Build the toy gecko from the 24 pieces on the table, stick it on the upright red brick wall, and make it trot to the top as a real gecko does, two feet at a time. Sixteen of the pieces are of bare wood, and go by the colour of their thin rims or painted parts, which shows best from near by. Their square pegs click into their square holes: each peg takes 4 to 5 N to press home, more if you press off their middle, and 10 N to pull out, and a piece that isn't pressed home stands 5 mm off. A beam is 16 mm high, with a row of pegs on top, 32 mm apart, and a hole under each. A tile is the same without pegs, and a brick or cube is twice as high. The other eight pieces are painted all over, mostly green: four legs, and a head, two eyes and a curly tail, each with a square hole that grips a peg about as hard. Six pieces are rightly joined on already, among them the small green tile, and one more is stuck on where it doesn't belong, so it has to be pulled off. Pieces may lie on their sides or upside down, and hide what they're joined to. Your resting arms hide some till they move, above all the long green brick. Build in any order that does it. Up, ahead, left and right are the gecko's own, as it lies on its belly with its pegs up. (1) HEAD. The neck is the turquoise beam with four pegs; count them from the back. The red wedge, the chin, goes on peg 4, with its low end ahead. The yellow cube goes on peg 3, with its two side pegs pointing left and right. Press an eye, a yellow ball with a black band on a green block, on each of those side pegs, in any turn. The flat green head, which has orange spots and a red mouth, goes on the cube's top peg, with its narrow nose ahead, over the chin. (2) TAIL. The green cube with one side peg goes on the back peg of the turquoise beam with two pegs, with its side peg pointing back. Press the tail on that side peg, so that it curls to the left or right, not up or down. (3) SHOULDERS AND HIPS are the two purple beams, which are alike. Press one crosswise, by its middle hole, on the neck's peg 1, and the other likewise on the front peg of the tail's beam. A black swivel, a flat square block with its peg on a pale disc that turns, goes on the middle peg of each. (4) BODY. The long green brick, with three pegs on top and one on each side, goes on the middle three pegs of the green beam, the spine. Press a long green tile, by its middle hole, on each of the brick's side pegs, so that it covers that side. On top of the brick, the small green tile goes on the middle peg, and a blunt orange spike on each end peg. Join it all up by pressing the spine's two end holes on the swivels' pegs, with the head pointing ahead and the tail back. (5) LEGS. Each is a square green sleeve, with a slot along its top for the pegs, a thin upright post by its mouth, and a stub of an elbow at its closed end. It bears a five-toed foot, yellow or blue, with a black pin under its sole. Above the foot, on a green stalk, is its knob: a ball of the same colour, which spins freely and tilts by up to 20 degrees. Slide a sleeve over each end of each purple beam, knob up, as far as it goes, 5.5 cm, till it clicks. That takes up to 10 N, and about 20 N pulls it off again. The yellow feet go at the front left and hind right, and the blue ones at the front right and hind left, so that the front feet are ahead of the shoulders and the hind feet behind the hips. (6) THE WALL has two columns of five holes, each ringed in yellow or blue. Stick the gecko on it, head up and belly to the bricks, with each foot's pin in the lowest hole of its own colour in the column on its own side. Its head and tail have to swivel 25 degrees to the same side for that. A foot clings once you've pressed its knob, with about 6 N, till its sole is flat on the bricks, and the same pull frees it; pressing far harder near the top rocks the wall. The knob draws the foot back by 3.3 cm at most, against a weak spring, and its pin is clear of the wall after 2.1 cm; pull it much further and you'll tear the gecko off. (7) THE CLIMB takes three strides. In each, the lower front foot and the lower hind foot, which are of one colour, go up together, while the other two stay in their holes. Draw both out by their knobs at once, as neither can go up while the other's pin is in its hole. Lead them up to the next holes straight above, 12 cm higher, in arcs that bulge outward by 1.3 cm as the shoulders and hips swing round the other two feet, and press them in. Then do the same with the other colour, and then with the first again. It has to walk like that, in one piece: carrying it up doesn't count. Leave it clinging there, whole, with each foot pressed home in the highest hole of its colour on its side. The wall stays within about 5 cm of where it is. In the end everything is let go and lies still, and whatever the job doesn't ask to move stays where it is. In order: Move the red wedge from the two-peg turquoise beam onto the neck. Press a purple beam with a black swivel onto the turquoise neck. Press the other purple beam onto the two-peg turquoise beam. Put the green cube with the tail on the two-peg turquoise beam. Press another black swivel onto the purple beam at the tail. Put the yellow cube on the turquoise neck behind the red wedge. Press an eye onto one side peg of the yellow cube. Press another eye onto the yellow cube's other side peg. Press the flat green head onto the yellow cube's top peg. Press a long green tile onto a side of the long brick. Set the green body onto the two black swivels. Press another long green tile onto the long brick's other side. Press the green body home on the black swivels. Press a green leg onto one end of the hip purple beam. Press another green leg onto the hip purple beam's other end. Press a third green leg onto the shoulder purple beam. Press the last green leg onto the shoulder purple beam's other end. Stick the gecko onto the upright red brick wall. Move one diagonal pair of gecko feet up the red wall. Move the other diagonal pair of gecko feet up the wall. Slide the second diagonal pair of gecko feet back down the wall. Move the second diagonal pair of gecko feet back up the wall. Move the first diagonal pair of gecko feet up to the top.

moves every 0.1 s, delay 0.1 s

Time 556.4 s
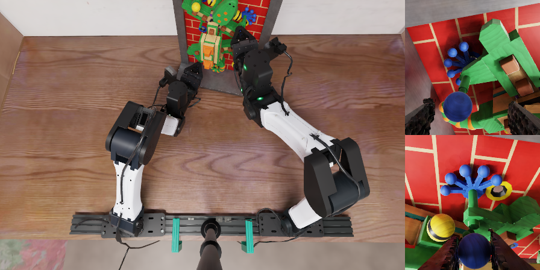C570 R526644383489504599517598497024 L495695387534514593522403507057

L502509506497498500500
L502508504
L500508502
L500510499498498500500
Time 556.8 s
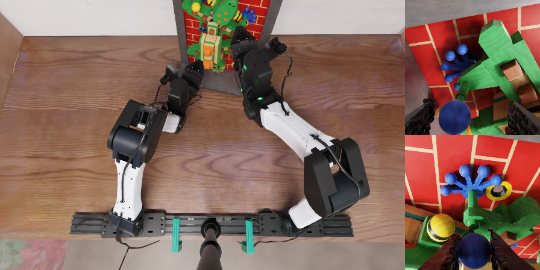C570 R526644383489504599517598497024 L495695389534515593522403507057

L500509499
L500508499
L500506499
L500505499
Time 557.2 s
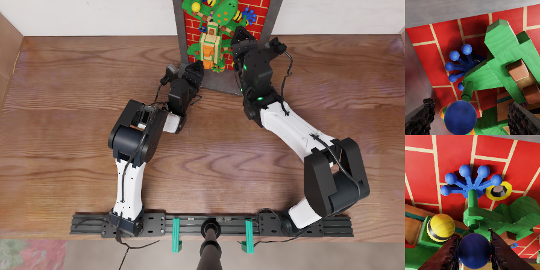C570 R526644383489504599517598497024 L495696389534515593523403508057

L500506499
L500506499
L500505499
L501504499
L501504499
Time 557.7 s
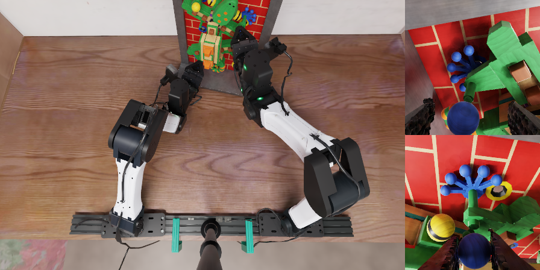C570 R526644383489504599517598497024 L495697389533516593523403508057

L501504499
L501504499
L501504499
L501503499
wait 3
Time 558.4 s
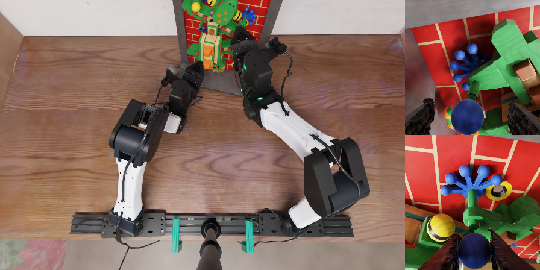C570 R526644383489504599517598497024 L495698389533516593522403509057

hold
L500502499
L501503499
L500503499499500500460
L500503499499500500460
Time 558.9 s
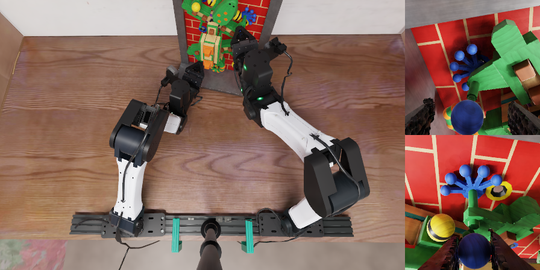C570 R526644383489504599517598497024 L495698389532516593522403509047

L500502500499500500477
L500501500499500500491
L500501500500500500491
L500501500500500500491
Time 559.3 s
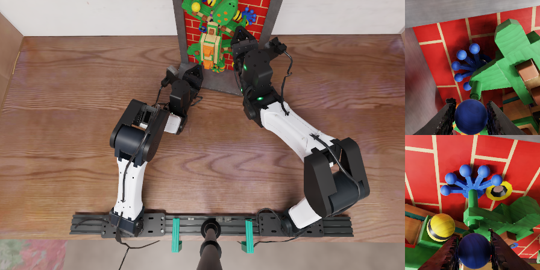C570 R526644383489504599517598497024 L495698389532516593522403509023

L500495504501500500490
L499488508503499499490
L499484512505499499490
L499479516506499498490
L498476515507498498490
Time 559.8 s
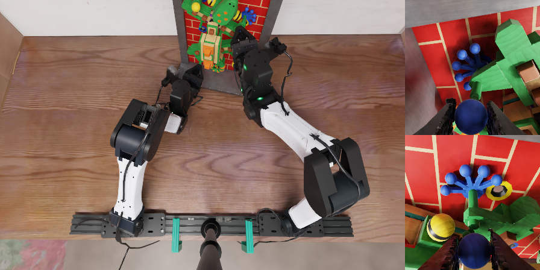C570 R526644383489504599517598498024 L496698390532516593521403509023

L498474512507499498490
L498475510506499498490
L499475509506499498490
L500480507505500498490
L500485506503500499490
L500488505
L500489505502500499490
L499492504501500500490
L499495503500501500490
L500497502
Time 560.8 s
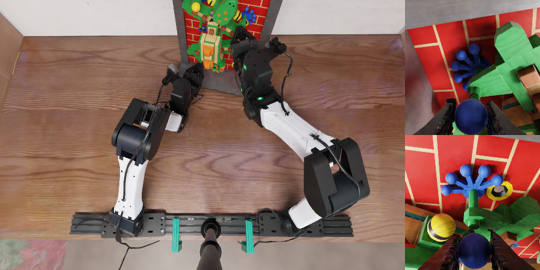C570 R526644383489504599517598498024 L496698391532515594521403509023

L500499501499501501490
L499500501
hold
L499498501
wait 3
L499499501
hold
L500498501
hold
L499498501
L499498501
L500498501
L500498501
R495501496500498500490 L499502496498501501490
R491500492500497500490 L499506492497501501490
R491501492500497500490 L499506492497501501490
R493501489 L497506488497501501490
R492500485 L496506484497501501490
R492501485 L497506484497501501490
R493501483 L496505483497501501490
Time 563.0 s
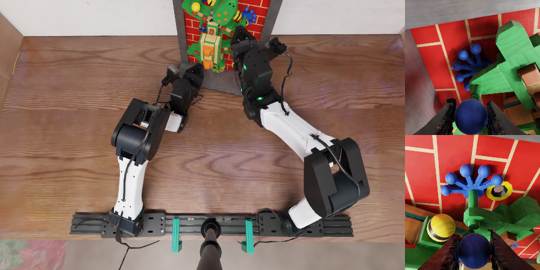C570 R526644383489505599517598497024 L496698390532516593521403509023

R493500480 L496502484
R493499479 L496501484
R492499479500498500490 L497500486
R495498481 L497498487500501500490
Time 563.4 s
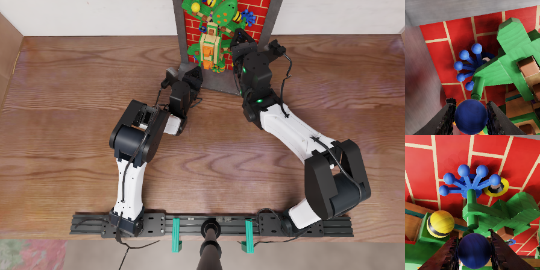C570 R525645382489505599517598497024 L495699387532518593522403511023

R500496484501500500490 L497495490
R502495487501501501490 L497493492501500500490
R503495488 L498492493
R502494488 L498492493
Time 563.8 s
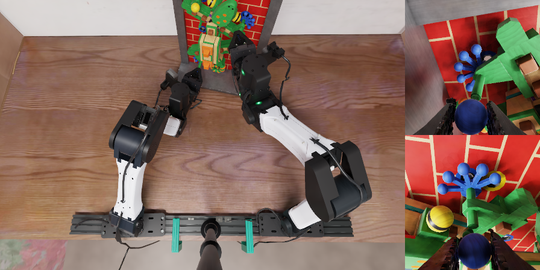C570 R525646380489506599518598497024 L495699386532518593522403511023

R502495488 L498492493
R502495488 L498492493
R502495488 L498492493
R502495488 L499493495
R502495488 L500493498
R502495491 L501494500
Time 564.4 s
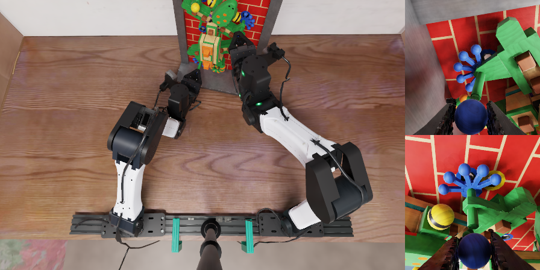C570 R525646379489506599518598496024 L494699385532518593522403512023

R502494495 L500495500
R502494497 L500495500
R502495498 L500495500
R502495498 L500495500
R502494498 L500495500
R502495498 L500495500
R502495498 L500495500
R502494498 L500496500
R502495498 L500496500
R502495498 L500496501
R502495498 L500496501
R503491496 L500494501
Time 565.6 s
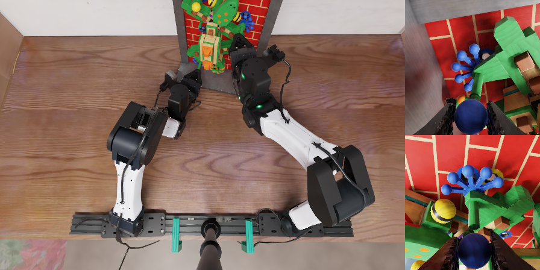C570 R525646378489506599518598496024 L494699384532518593522403511023

R504488494 L499492501
R505481493 L498487502
R507476495 L496484502
R508467497 L494477503
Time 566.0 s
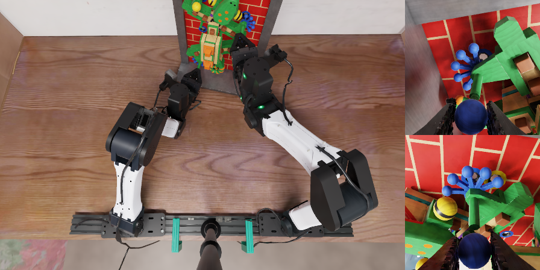C570 R525644376489507599518598495024 L494697384532519593523403512023

R508458498503500501490 L493470503
R507448500505500502490 L493461504504500499490
R507443501506500502490 L492454506505501498490
R504444502506500502490 L495452506505501498490
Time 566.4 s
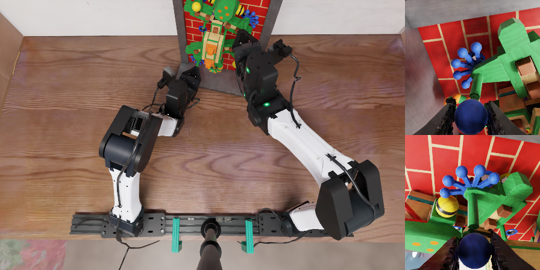C570 R527636375490510599519598492024 L492692384531522593523404515023

R501444501506499502490 L498450505505501498490
R499446501506499502490 L503448505506502498490
R497446501507499503490 L506445507507502498490
R495449501507499503490 L509444508507502497490
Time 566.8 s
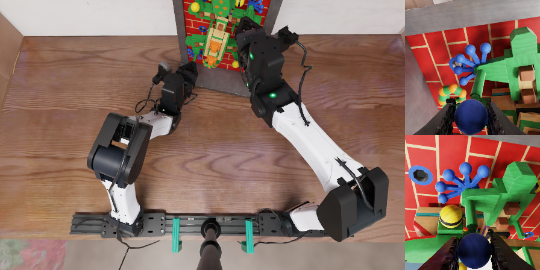C570 R527627376490511599519598492024 L491684383530523592524404516023

R495452502506499502490 L510446507507502497490
R495460503505500502490 L511452506506502498490
R493466504505500502490 L513458504505501498490
R493476504505500502490 L510471505504501498490
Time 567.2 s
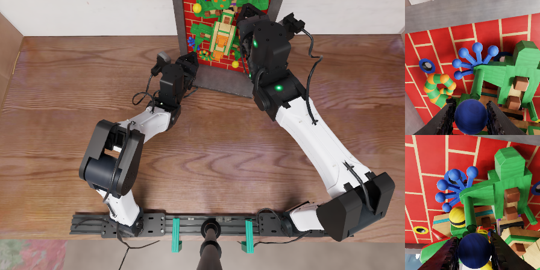C570 R526618376490509599518598493024 L492673384531520593523404513023

R495483504505499501490 L507480505504500498490
R496487504504499501490 L504485506503500499490
R496487504504499501490 L504485506503500499490
R496487504504499501490 L504485506503500499490
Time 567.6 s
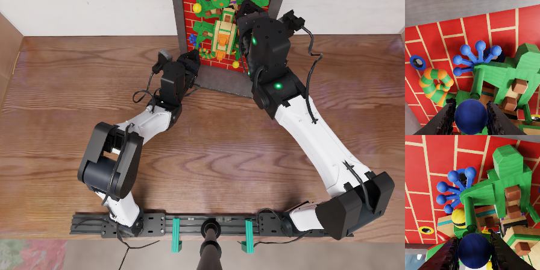C570 R526616376491508599518598494024 L493670383532520593523404513023

R496487504504499501490 L504485506503500499490
R496487504504499501490 L504485506503500498490
R496488503504499501490 L504486505503500498490
R496490503 L502490504
R497492501 L501493503
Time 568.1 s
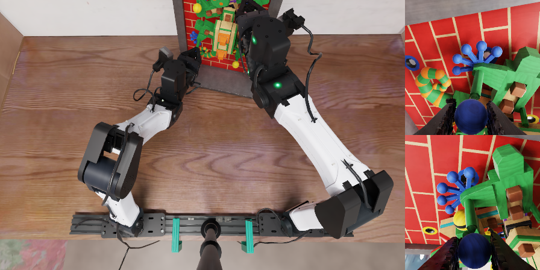C570 R526615376491506599517598495024 L494668384533519593523403512023

R497492501 L501493503
R497492501 L501493503
R497492501 L501493503
R497492501 L501494503
R497492501 L501493503
R498493500 L501495503
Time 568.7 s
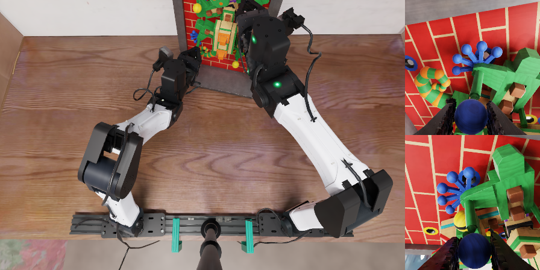C570 R526615377491506599517598496024 L494668384533518593522403511023

R498494499 L500496502
R498495499 L500497502
R499495499 L500498502
R499495499 L500498502
R499495499 L500498502
R499495499 L500498502
R499495499 L500498502
R499495499 L500498502
R499496499 L500499502
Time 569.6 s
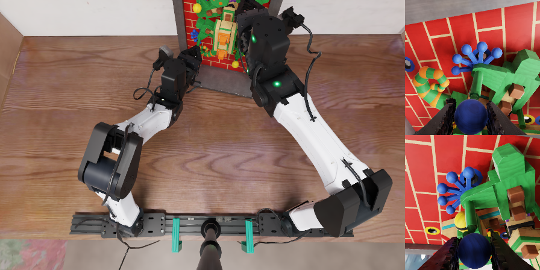C570 R525614377490505599517599496024 L495667385533517593522403510023

R499496499
R499497500
R499497500
R500497500
R500497499
R500498499
R500498499
R500498499 L499501501
R500498499 L499502501
R500498499 L499502501
R500498499 L499502501
R501499499 L498504501
R501500499 L497507501
R503500503 L499507505
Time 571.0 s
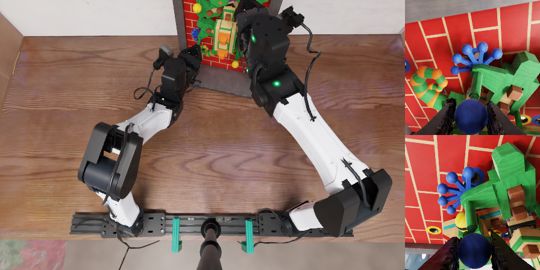C570 R525614377490505599517599497024 L495666385533516593521403509023

R504501507 L500509508
R505501511 L502509511
R504501514 L502510511
R510504516499501499490 L502506515500500501490
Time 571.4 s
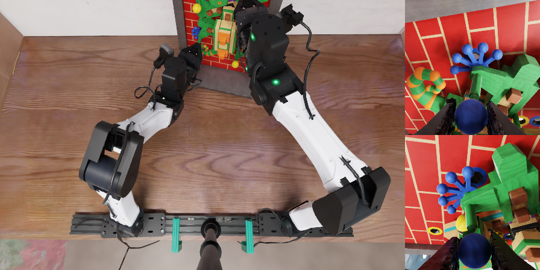C570 R524613378489504599517599498024 L496666386533516593521403509023

R516506518499504499490 L500501516501499500490
R524506522499507499490 L499496515503499500490
R531507525499510499490 L499491515504499499490
R535508526499512499490 L498488513505500499490
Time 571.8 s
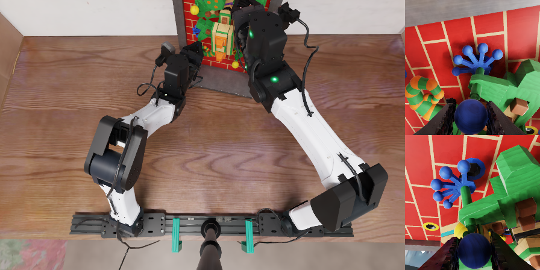C570 R522614379486506599517598496024 L496667390531516594521403509023

R538510527500513499490 L497486509505500499490
R540510526500514499490 L497487507504500499490
R540511526500514499490 L497487507504500499490
R535508524500512499490 L498490506503500500490
R531506522500510499490 L499493505502501500490
R527505520501509500490 L500494504
R526504519501508500490 L500495504501501500490
R524503518501507500490 L500497503
R522502517501506500490 L500498502500501501490
R519501516501505500490 L501500502
R517500514501504500490 L501501501499502501490
R516499514502504500490 L501502500
R516499514502504500490 L501502501
R516499514501504500490 L501502501
R516499514501504500490 L501502501
R517499514502504500490 L501502501
R517499514502505500490 L501502501
R517499514501505500490 L501502501
R517499514501505500490 L501502501
R516499514502504501490 L501502501
R516499514502504501490 L501502501
R516499514502504500490 L501502501
R516499514502504500490 L501502501
R516499514502504500490 L501502501
R517499514502505501490 L501502501
R500500500500500500490 L500500500500500500490
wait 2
R503500502
R504500502
R504500502 L500500500
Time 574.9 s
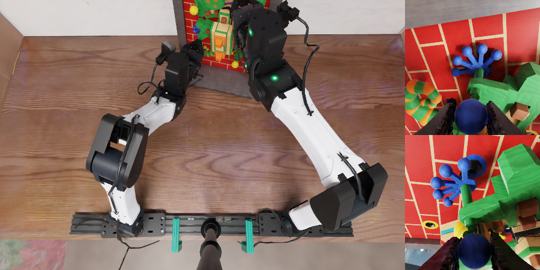C570 R522614379485507599518598496024 L496667391531515594521403509023

R504500502
R503500502
R503500502
R503500502
R504500502
R504500502
R504500502
R504500502
R504500502
R503500502
R503500502
R504500502
R504500502
R503500502
R504500502
R503500501
R501500501
R500500500500500500490
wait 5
R502500497
R503500495
R503500494
R506500493
R509501492
R508501492
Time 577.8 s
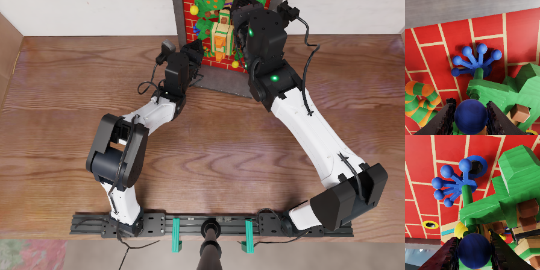C570 R522614379486506599519598496024 L496667391531515594521403509023

R509501492
R510501492
R509502492
R507501493
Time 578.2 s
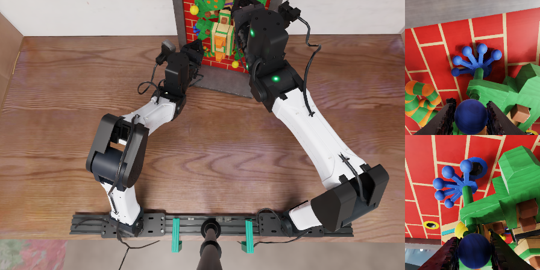C570 R523614379485506599519598497024 L496667391531515594521403509023

R506501493
R506501493
R506501493
R506501493
R506501494
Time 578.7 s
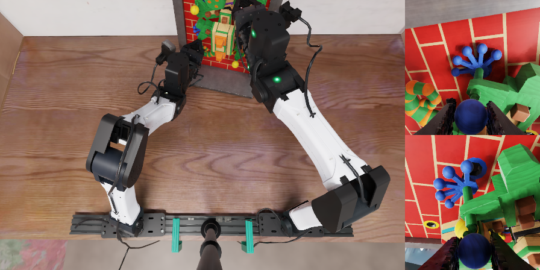C570 R523614378485506599519598497024 L496667391531515594521403509023

R505500496
R504501498
R503500499
R503501499
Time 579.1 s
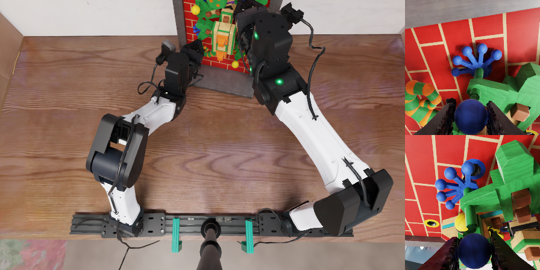C570 R524614377484506599519598497024 L496667391531515594521403509023

R503500499
R503500499
R503500499
R503500499
R503500499
R503500499
R502500499
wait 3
R503499500
R504499500
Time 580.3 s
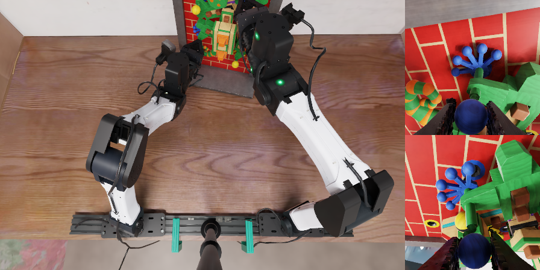C570 R524614377484506599519598497024 L496667391531515594521403509023

R506498500
R506498500
R504498500
R502498500
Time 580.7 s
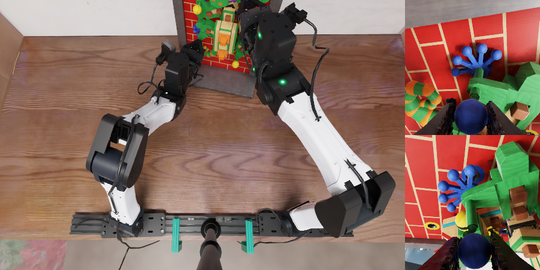C570 R525614377484507599519598496024 L496667391531515594521403509023

R502498500
R502498500
R502498500
R502498500
R502498500
R502498500
R502498500
R501498500
R501498500
R501498500
hold
R500498500 L500500500500500500528
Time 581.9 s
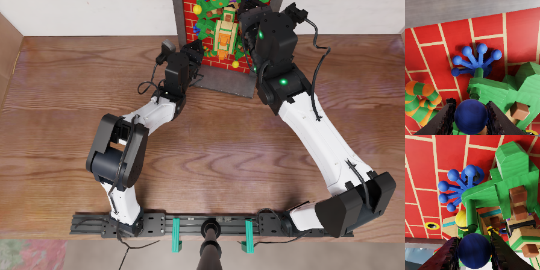C570 R526614377484507598519598496024 L496667391531515594521403509023

L500500500500500500528
L500502499500500500516
L499507498
L499507498
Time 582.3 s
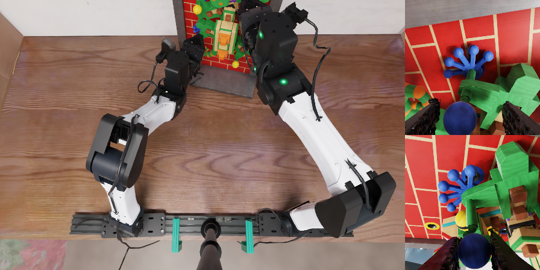C570 R526614377484507598519598496024 L496665391532514594520402508049

L499508498
L494504484
L488501470
L488503469
L487488473500501497500
L487479476500503496500
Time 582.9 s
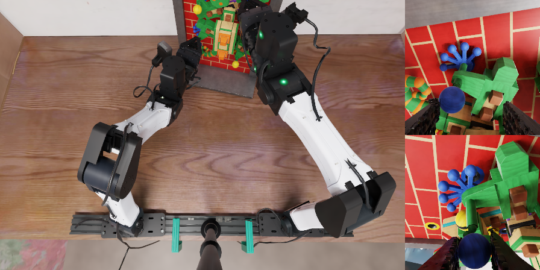C570 R526614377484507598519598496024 L494661385532511594519402506049

L488469478500504494500
L490462482500505494500
L496461488500506493500
L501456494501506492500
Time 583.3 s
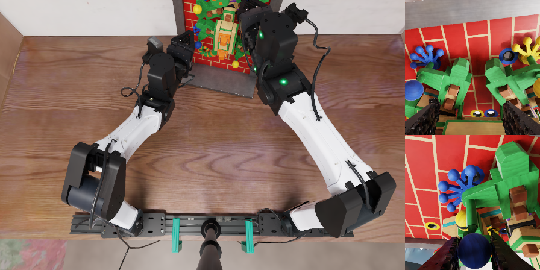C570 R526614377484507598519598496024 L490646380535507594513401503049

L508453503503506492500
L511455508504506492500
L512475512502505494500
L511499515498504497500
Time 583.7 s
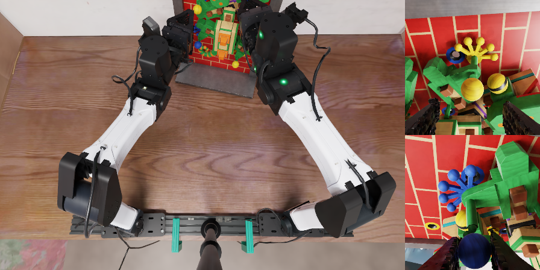C570 R526614377484507598519598496024 L492628381538497592505400495049

L511521518494503500500
L510528518493502501500
L508523513495502501500
L507518511496502501500
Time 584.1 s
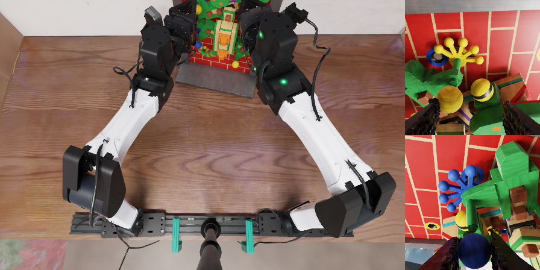C570 R526614377484507598519598496024 L494626385540496592502400495049

L507518511496502501500
L508517513497502501500
L508516513497502501500
L507514510497502501500
